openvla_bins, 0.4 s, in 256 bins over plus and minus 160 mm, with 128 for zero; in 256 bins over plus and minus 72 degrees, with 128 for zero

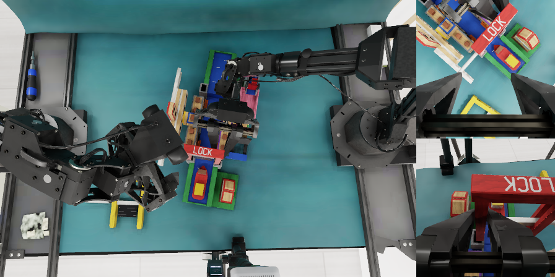R 27 38 644, -17 94 28, -99 -17 -2, 13. L -84 43 515, 39 -5 92, 53 83 -18, 60. Camera 800, 0 -21 -98

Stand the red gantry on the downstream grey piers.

127 129 131 127 127 128 0 128 128 128 128 128 128 248
